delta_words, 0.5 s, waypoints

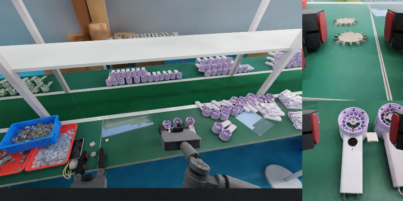R 123 721 523, -7 60 79, 100 1 8, 106. L -381 826 395, -22 10 97, 97 5 22, 89. Base. Camera 847, 0 68 74, 100 0 0

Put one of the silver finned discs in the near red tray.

R right 0 open 1 L left 1 down 1 near 2 tipaway 0 close 68 B500500500
